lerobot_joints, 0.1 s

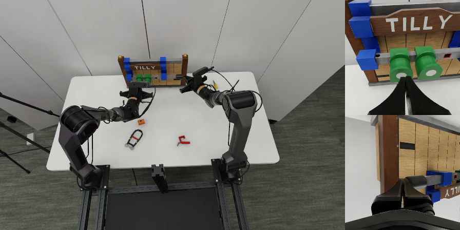R joints 9 113 -48 -28 -46 14, 474 -154 152, 83 47 -28, -50 87 0, 0. L joints -41 109 -49 -50 -43 28, 425 98 160, 93 -10 -36, -11 -99 -1, 0. Camera -171 -48 936, 47 -2 -88, -5 -100 0
{"right_j1.pos": 8.8, "right_j2.pos": 112.9, "right_j3.pos": -48.2, "right_j4.pos": -27.8, "right_j5.pos": -45.9, "right_j6.pos": 13.9, "right_grip.pos": 0, "left_j1.pos": -41.4, "left_j2.pos": 108.6, "left_j3.pos": -48.5, "left_j4.pos": -50.5, "left_j5.pos": -43.0, "left_j6.pos": 28.0, "left_grip.pos": 0}

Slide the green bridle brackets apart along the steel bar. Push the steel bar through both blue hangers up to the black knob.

{"right_j1.pos": 9.5, "right_j2.pos": 113.4, "right_j3.pos": -49.3, "right_j4.pos": -27.7, "right_j5.pos": -45.1, "right_j6.pos": 14.4, "right_grip.pos": 0, "left_j1.pos": -41.5, "left_j2.pos": 108.6, "left_j3.pos": -48.5, "left_j4.pos": -50.5, "left_j5.pos": -43.0, "left_j6.pos": 27.9, "left_grip.pos": 0}
